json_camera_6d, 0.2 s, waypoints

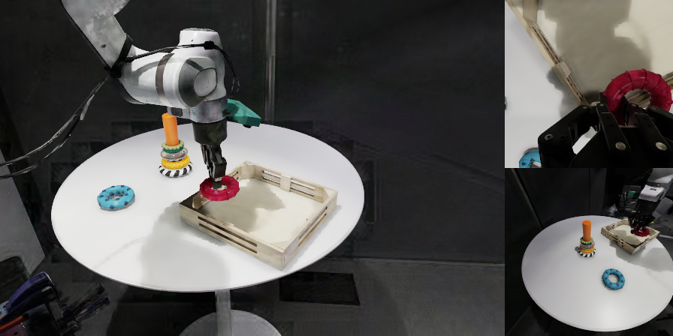R -90 32 815, 3 87 50, 38 45 -81, 22. Camera 531, 0 -87 -49
{"arm": {"position": [-0.090, 0.032, 0.815], "rotation": [0.925, -0.216, 0.311, 0.377, 0.450, -0.809], "gripper": 0.022}}

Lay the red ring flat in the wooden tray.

{"arm": {"position": [-0.014, 0.031, 0.850], "rotation": [0.902, -0.212, 0.376, 0.431, 0.438, -0.788], "gripper": 0.000}}
